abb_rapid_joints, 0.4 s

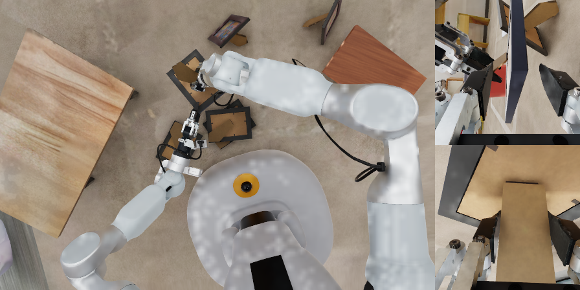R joints 14 75 -81 65 -89 37 3, 530 62 205, 11 39 -91, -78 61 16, 44. L joints 21 -44 80 -84 14 13 -47, 429 79 207, 78 -58 -24, -30 -1 -95, 46. Camera 467 -19 1162, -20 8 -98, -31 -95 -1
T_ROB_R: MoveAbsJ [14.2,74.5,-81.1,65.3,-89.4,36.8,2.8], vmax, fine, tool0;
T_ROB_R: g_MoveTo 44.3;
T_ROB_L: MoveAbsJ [20.8,-44.3,80.5,-84.0,13.9,12.9,-47.4], vmax, fine, tool0;
T_ROB_L: g_MoveTo 45.7;

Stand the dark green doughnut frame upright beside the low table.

T_ROB_R: g_MoveTo 0.0;
T_ROB_L: MoveAbsJ [20.8,-44.4,80.5,-83.9,13.8,12.9,-47.3], vmax, fine, tool0;
T_ROB_L: g_MoveTo 2.7;
